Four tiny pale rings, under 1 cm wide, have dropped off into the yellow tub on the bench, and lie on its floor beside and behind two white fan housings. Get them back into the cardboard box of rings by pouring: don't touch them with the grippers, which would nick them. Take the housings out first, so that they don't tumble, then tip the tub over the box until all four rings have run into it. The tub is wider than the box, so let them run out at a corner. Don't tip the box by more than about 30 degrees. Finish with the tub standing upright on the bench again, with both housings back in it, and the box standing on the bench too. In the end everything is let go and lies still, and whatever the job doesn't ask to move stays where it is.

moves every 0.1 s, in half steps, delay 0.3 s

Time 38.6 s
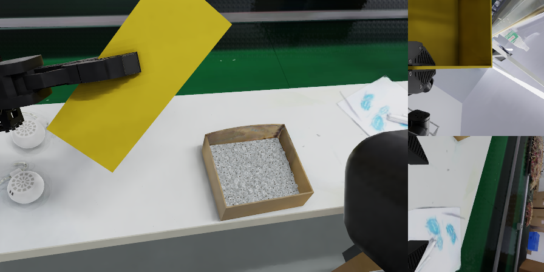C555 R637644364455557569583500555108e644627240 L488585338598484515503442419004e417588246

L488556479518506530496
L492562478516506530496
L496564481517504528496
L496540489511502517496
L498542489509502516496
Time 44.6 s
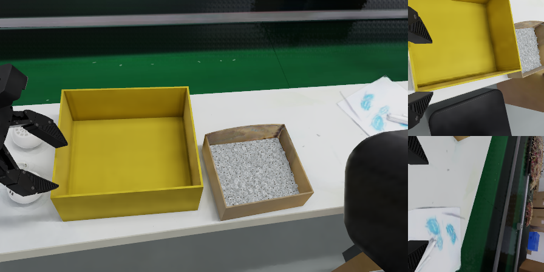C555 R637644364455557569583500555108e644627240 L454640327552585508501509400074e415579240

L457508509502502509500e504524509
L466524507502504509500e506526509
L457542509505506515500
L456548507503504515500
L473528504502504509500
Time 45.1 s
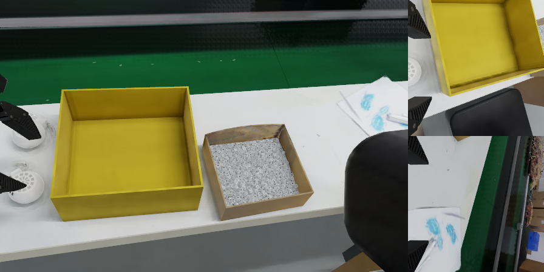C555 R637644364455557569583500555108e644627240 L441644329543590509495512401087e416584242

L485528503501502506500
L491532502503502507500
L496534501501502504500
L496528499499502504500
L498522500501502504500
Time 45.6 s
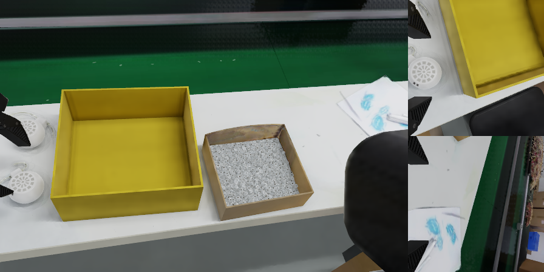C555 R637644364455557569583500555108e644627240 L433654331534594510491514401087e417588244

L498516500
L496514497
L496512499500502502500
L498512500
L500510502501502504500
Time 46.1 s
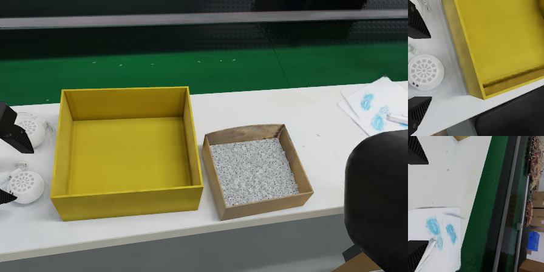C555 R637644364455557569583500555108e644627240 L432660331531595510489514402087e418590244

L498510502
L500506500
hold
hold
hold
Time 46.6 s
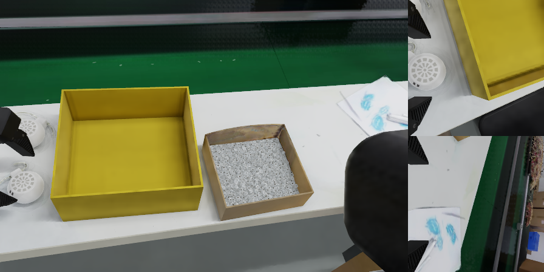C555 R637644364455557569583500555108e644627240 L432662331529595510488514402087e418591245

hold
L500516500
L500530500
L502534498
L500528498
L500524498
L500520500
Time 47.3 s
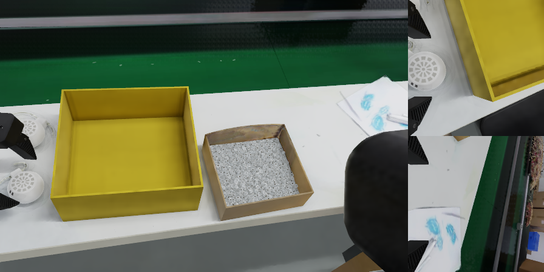C555 R637644364455557569583500555108e644627240 L432666331529595510487514402087e419592245

L500516500
L500512500
L498510500
L500510500
L500512500
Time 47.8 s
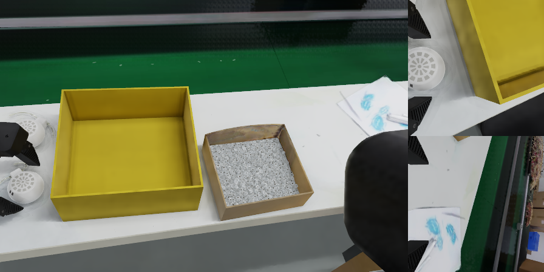C555 R637644364455557569583500555108e644627240 L432672331529595510488514402087e420595246

L500510500
L500504500500500500463
L500500500500500500463
L500500500500500500470
L500500500500500500485
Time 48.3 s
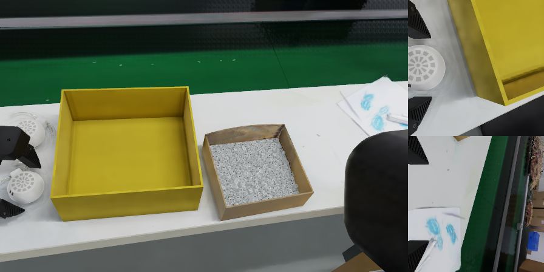C555 R637644364455557569583500555108e644627240 L432674331529595510488514402083e420596247

L500500500500500500485
L500500500500500500485
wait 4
L500478500
L500456500
L501424504502492500490
L507402508502484500490
L518396512502484502490
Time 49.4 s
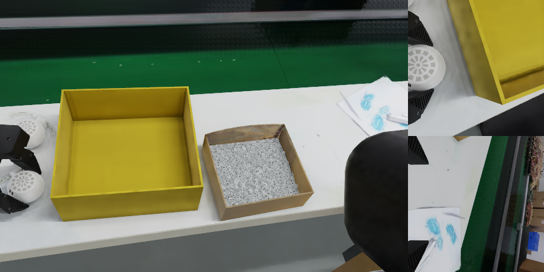C555 R637644364455557569583500555108e644627240 L432673330529595509488513402065e420596247

L530402514500484502490
L550414525502484500490
L564422536502484500490
L572450537502486498490e510536531
L570472539504488499490
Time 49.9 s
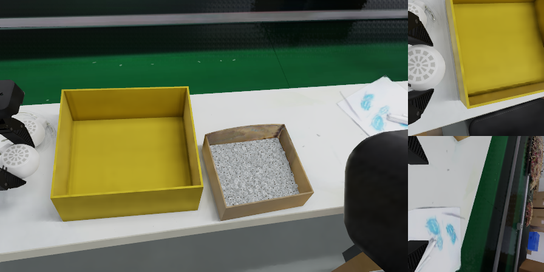C555 R637644364455557569583500555108e644627240 L436649333527595513503513401065e416585243

L563486531500490498490
L563498531500490500490
L563512531502488500490
L562518527500490498490
L552534523500490498490
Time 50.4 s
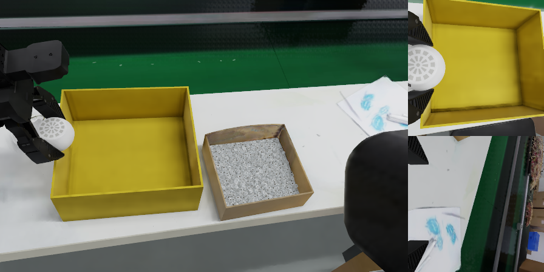C555 R637644364455557569583500555108e644627240 L452641342525595517516514402065e419592250

L545548520500488500490
L540552514498490500490e516522522
L531558510498490500490e514522511
L517562508500488500490
L514564503498488500490
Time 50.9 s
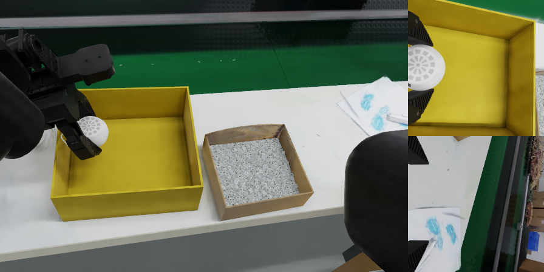C555 R637644364455557569583500555108e644627240 L465650349523595521527514405065e425601258

L508540500498492500490
L504532499
L500532500500498500490
L500532498
L500526500500496500490
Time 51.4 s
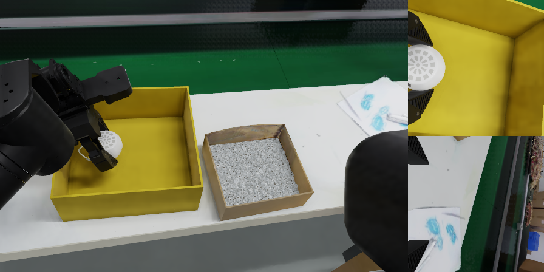C555 R637644364455557569583500555108e644627240 L469663351521595522535514407065e428606259

L500522500
L500518498
L500512500
L500510500
L500512500
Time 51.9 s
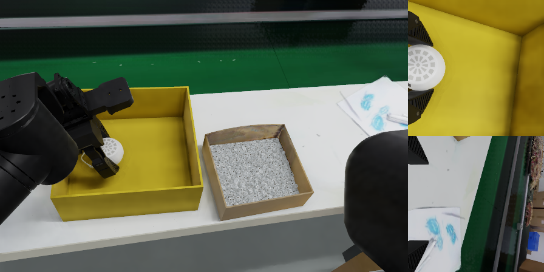C555 R637644364455557569583500555108e644627240 L469669351520595523537514408065e429609258

L500512500
L500512500500498500490
L500506500500498500523
L500502498500498500523
L500500500500500500519
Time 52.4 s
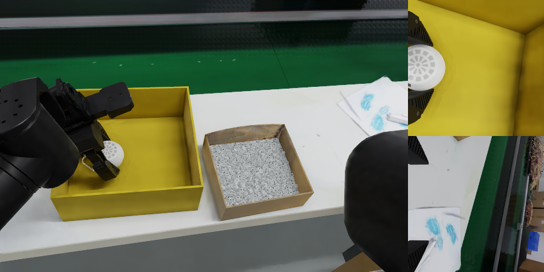C555 R637644364455557569583500555108e644627240 L469672351520595523537514408065e430610258

L500500500500500500508
hold
hold
hold
hold
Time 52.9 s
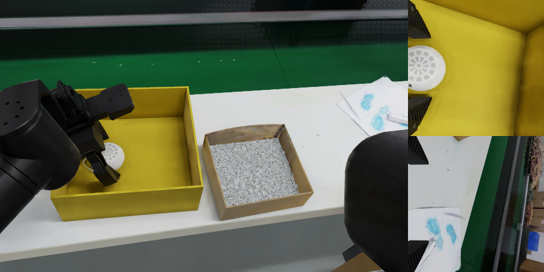C555 R637644364455557569583500555108e644627240 L469673351520595523538514409087e430610258

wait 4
L500478500
L500458500
L492424507503494496500
L488406508502488492500
L470402514504486489500
L456408517505486487500
L439434520504484491500
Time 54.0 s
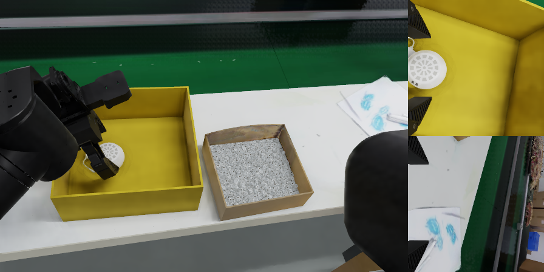C555 R637644364455557569583500555108e644627240 L468663350522595523542512410087e428607259

L434460523504486493500
L441476518502488492500
L435486517502488492500
L431494518500488490500
L431498518500488492500
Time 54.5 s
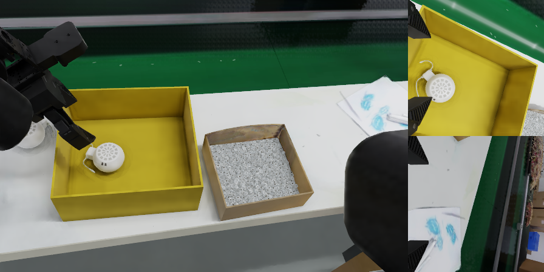C555 R637644364455557569583500555108e644627240 L456645355527592529553510416087e425602258

L433506519502488492500
L433512519502488490500
L437516518500488492500
L445530517500488492500
L452542515502488490500
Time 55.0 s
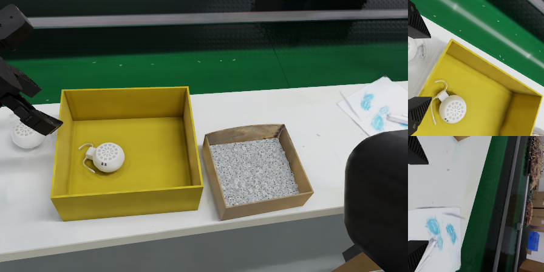C555 R637644364455557569583500555108e644627240 L440645360532589533562507421087e424601258

L457546511500488492500
L473528504499492496500
L487526503501496496500
L493532503501496496500
L494536499501494496500
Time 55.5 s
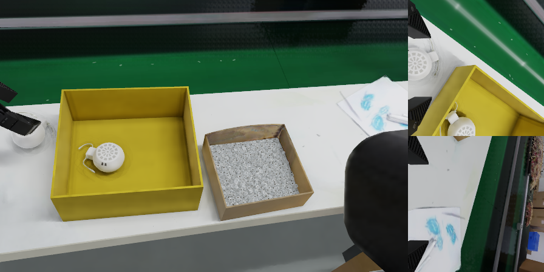C555 R637644364455557569583500555108e644627240 L428653363535587536569502428087e426603259

L496526499
L496520499e510514502
L498516502498498498500e509514504
L500514500
L496512499
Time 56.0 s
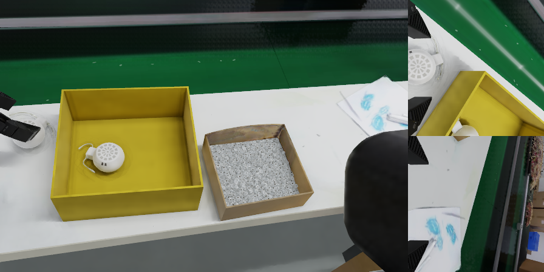C555 R637644364455557569583500555108e644627240 L426659364535585538572502430087e427605259

L498512502500498500500
L498512502
L498512500500498498500
L496508499
L498504500
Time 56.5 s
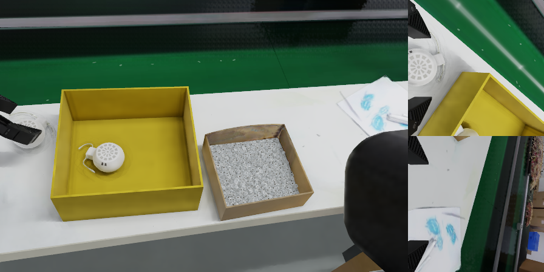C555 R637644364455557569583500555108e644627240 L426662364536585538572500431087e429607260

hold
hold
L500514500
L500528500
L500524498
L500522498
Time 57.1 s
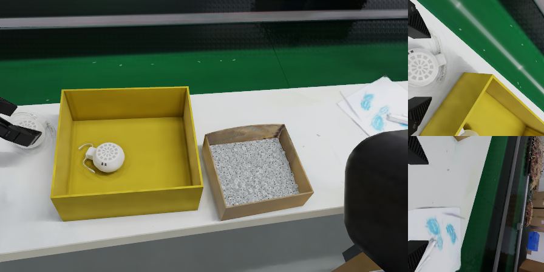C555 R637644364455557569583500555108e644627240 L425664364536585539573500432087e429608260

L500524500
L500526498
L498522498
L498518498
L500516498
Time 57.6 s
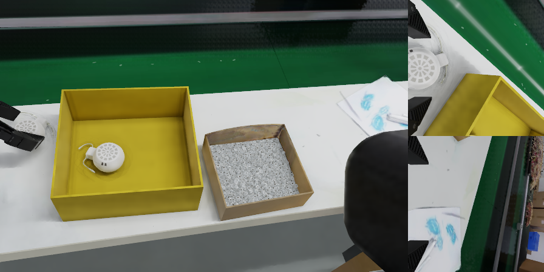C555 R637644364455557569583500555108e644627240 L425669364537585539573500432087e430609261

L500514498
L500516498
L500516498
L500510498
L500506498500500502462
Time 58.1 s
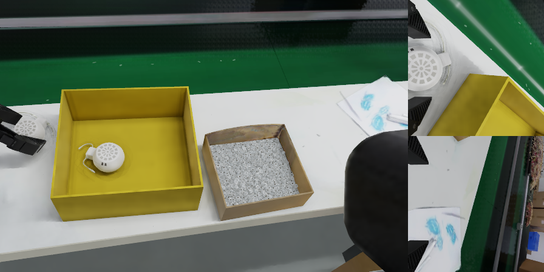C555 R637644364455557569583500555108e644627240 L425673364537585539573500432087e431610261

L500504498500500502462
L500502498500500500470
L498502498500500500484
L498502498500500500484
L498502498500500500484
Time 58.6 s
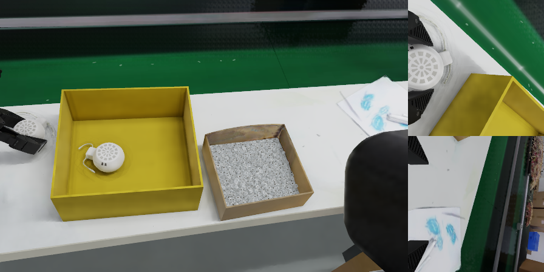C555 R637644364455557569583500555108e644627240 L426674364536585539573500432066e432611261

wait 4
L500478500
L500454500
L503410505502510500490
L507384506502516500490
L525380507504516501490
L546390504502518500490
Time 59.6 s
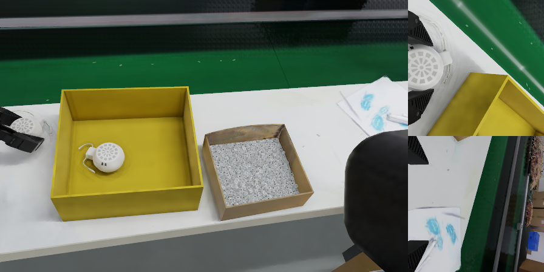C555 R637644364455557569583500555108e644627240 L425669363537585537572499431066e430609260

L563422501502516500490
L567450502504512501490
L572466497500514500490
L547478498500510500490
L551484500502508500490
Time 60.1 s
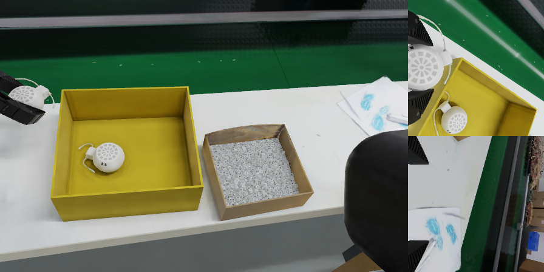C555 R637644364455557569583500555108e644627240 L434645363541585533563500422066e426602262

L566490497500510500490
L578492496502512500490
L554492497502508500490
L554496497500510500490
L566498497500510500490e502498509
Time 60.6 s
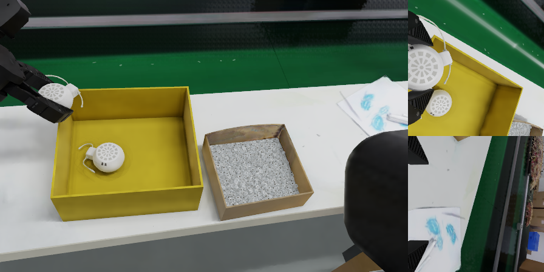C555 R637644364455557569583500555108e644627240 L449641362544585530557500418066e427603263

L578498496502512498490e506500511
L550496496502510500490
L554504497500510500490
L566510497500510500490
L579512494500512500490
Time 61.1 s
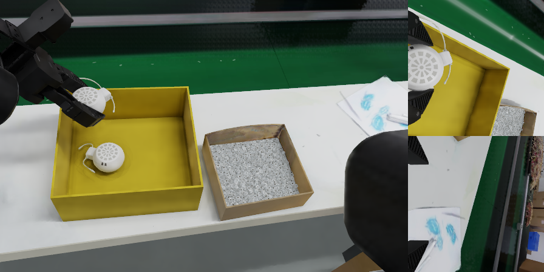C555 R637644364455557569583500555108e644627240 L464641361546585527550500413066e429604264

L550506496502508500490
L545516499502508500490
L553532499500510500490
L567542493500514498490
L542526494500508498490
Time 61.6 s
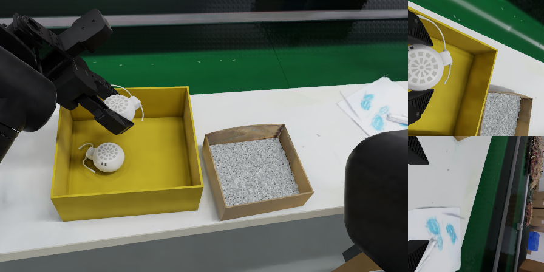C555 R637644364455557569583500555108e644627240 L478644360547585523544500410066e432607267

L529536496500508500490
L529552500502510500490
L534564495498510500490
L521544496498508500490
L513534499
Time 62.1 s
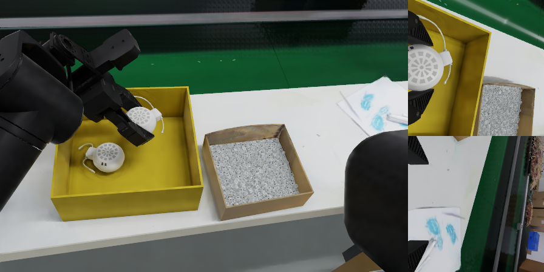C555 R637644364455557569583500555108e644627240 L488654360549585520536501407066e436612268

L504534501
L506536499500504500490
L504528501
L504520501
L504516501
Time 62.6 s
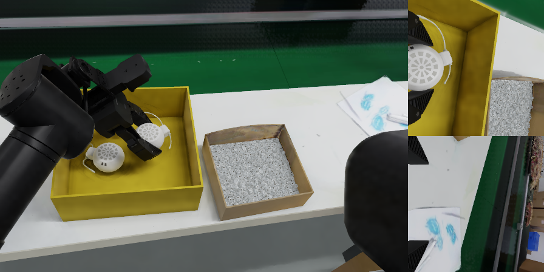C555 R637644364455557569583500555108e644627240 L492665359550585517532500405066e439616268

L504512501500504500490
L504510499
L504508501
L504508501
L504510501
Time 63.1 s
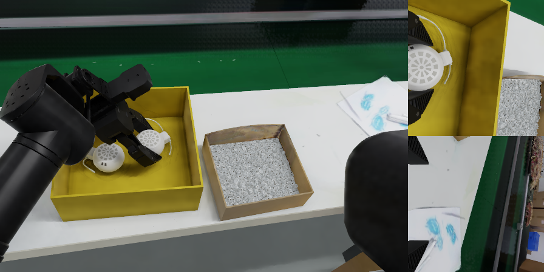C555 R637644364455557569583500555108e644627240 L492671359550585516530500405066e440617268

L504506501
L504502501
L504498503
L504498503
L504498501
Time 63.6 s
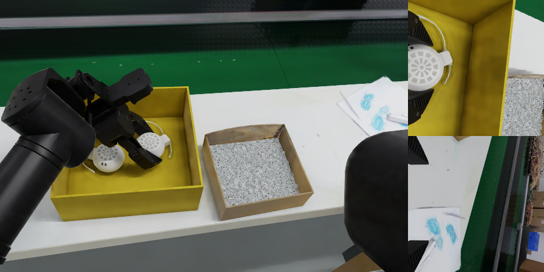C555 R637644364455557569583500555108e644627240 L492673359550585515530500404066e440617268

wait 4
L500498502500500500522
L500498502500500500522
L500500500500500500519
L500502498500500500508
hold
hold
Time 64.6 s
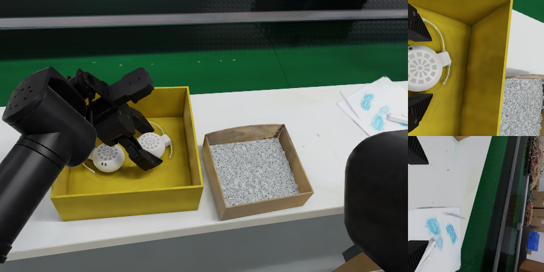C555 R637644364455557569583500555108e644627240 L493673359550585516529500404082e440617268

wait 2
L500476500
L498454500
L499418504
L499396504
L499382506
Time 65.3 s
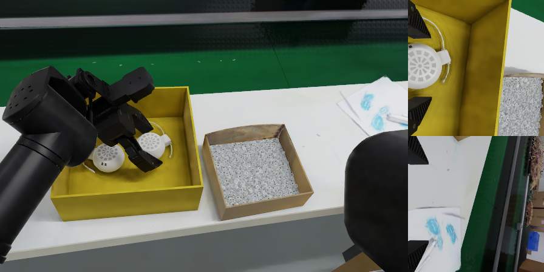C555 R637644364455557569583500555108e644627240 L493671358550585515529500404087e440617268

L497384504
L479392492
L459400481
L455424482
L464444484
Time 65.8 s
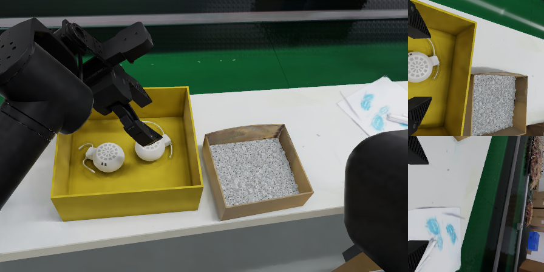C555 R637644364455557569583500555108e644627240 L492645358550585515529500404087e436609272

L482474490
L494490499e489484496
Le492488498
hold
hold
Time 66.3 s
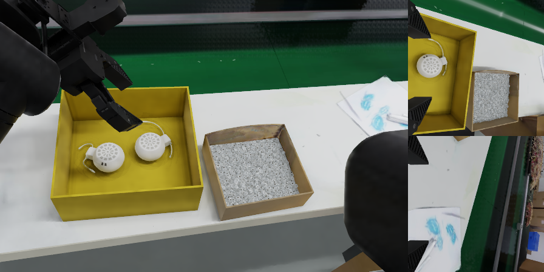C555 R637644364455557569583500555108e644627240 L484631354550585516529500404087e430602270

hold
hold
hold
hold
hold
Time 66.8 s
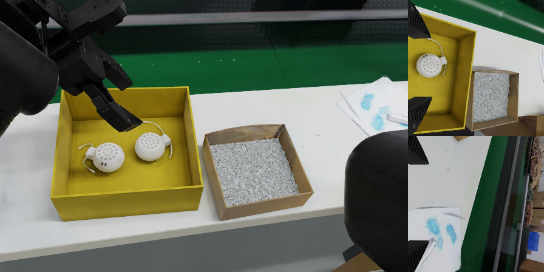C555 R637644364455557569583500555108e644627240 L484631354550585516529500404087e429601270

hold
hold
hold
hold
hold
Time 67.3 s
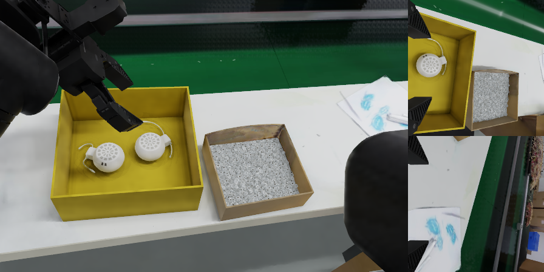C555 R637644364455557569583500555108e644627240 L484631354550585516529500404087e429601270

hold
hold
hold
hold
hold
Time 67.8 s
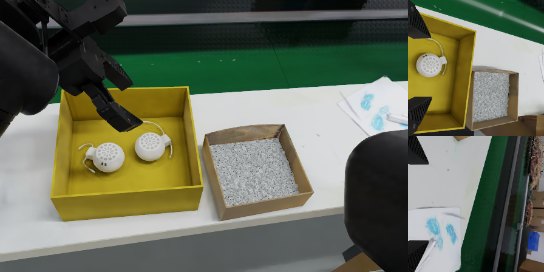C555 R637644364455557569583500555108e644627240 L484631354550585516529500404087e429601270

done
